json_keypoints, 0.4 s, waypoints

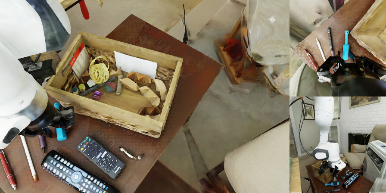R 356 -123 18, 0 -1 -100, 49 87 -1, 39. Camera 641 -85 545, -31 33 -89, 74 68 -1
{"arm": {"points": [355.9, -122.0, 137.8, 341.0, -149.1, 18.2, 370.0, -97.7, 17.5]}}

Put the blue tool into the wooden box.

{"arm": {"points": [357.1, -120.4, 138.8, 342.6, -146.6, 19.0, 371.1, -95.7, 18.6]}}
